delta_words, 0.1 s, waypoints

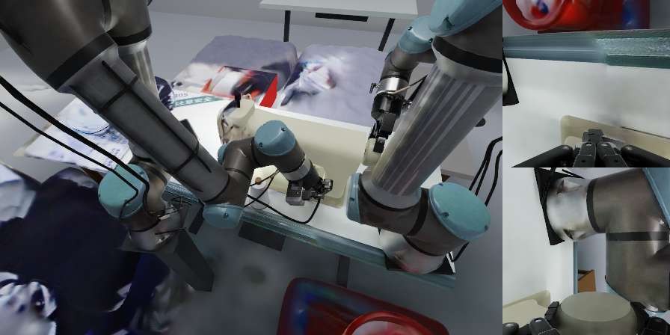R 318 498 431, -34 51 -79, -18 -86 -48, 77. L 171 606 369, 47 88 7, -85 42 32, 0. Camera 664, -4 78 62, 100 5 0

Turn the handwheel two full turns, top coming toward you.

R right 1 down 2 away 2 tipaway 25 tipright 10 close 10 L right 1 up 2 away 2 tipaway 0 close 1
